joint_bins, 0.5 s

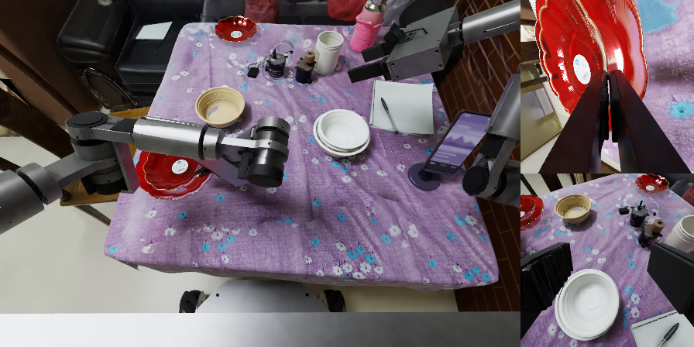R joints 150 -76 -56 -89 45 110 -41, 655 -229 221, 39 64 -66, 85 -53 -2, 72. L joints 5 101 -15 -71 -58 125 -77, 472 148 67, 22 56 -80, -28 -75 -60, 2. Base. Head 0 62. Camera 174 2 602, 47 0 -88, 0 -100 -1

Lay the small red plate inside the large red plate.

128 128 128 128 128 128 128 254 131 126 138 132 124 116 128 64 128 128 128 128 128
